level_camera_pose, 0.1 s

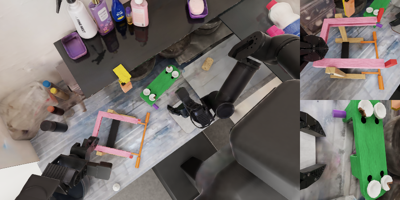R 135 946 199, -33 86 39, 77 1 63, 70. L -234 760 -3, 8 91 41, -19 42 -89, 0. Camera 950, 0 98 22, 100 0 0
R534736300467586539577501563070 L442690249508591541481542411000

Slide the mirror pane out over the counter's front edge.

R536738296468587538577500564070
